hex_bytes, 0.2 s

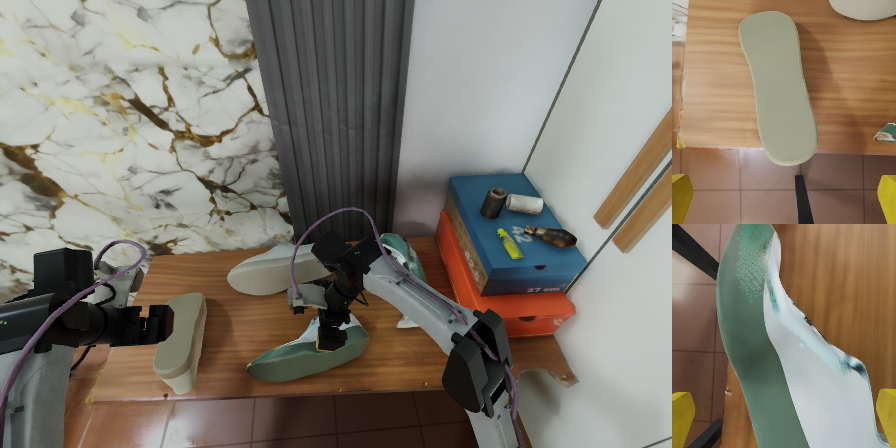R -49 708 372, -46 88 -13, -14 7 99, 94. L -374 573 301, -5 89 46, 100 2 7, 94. Camera 872, -1 72 69, 100 2 0

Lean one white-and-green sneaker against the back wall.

84E80786783E80C795000800800800800800800000
